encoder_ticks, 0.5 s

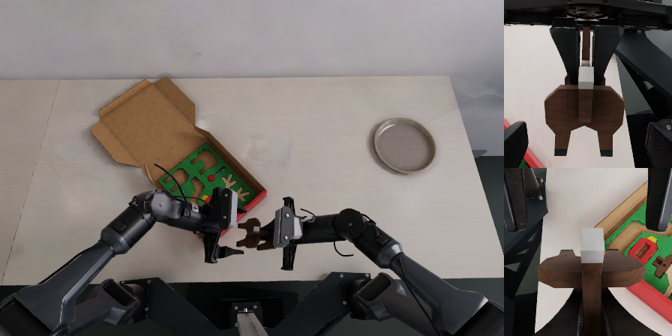R joints 27 68 -33 65 43 -93, 141 -40 186, 5 79 -61, 100 -9 -4, 10. L joints -37 77 -51 -52 57 82, 145 16 220, -9 -70 -70, -100 8 5, 90. Camera 7 -11 956, 37 -1 -93, -2 -100 0
2350,2825,1678,2788,2541,991,10,1624,2930,1468,1460,2692,2980,90

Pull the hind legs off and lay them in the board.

2350,2825,1678,2788,2541,991,0,1597,2946,1482,1432,2648,3004,91
